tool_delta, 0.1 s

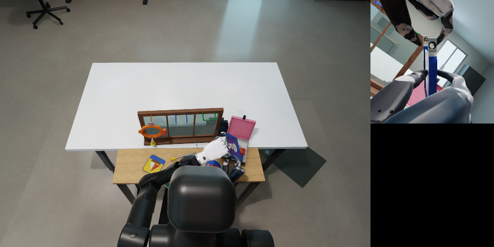R 243 982 470, -7 -32 95, 78 -60 -15, 13, tips 1 93 166, 1 131 179, -12 97 120, -32 101 120, -51 103 118. L 209 946 508, 44 56 70, 77 -64 3, 24, tips -13 110 155, -14 159 161, 5 116 106, 20 117 104, 41 119 104. Camera 1200, 1 83 56, 100 -1 0

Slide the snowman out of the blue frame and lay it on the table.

R500500500500500500487t500500500i500499500 L501500501500500500507t500500500i500500500m500500500
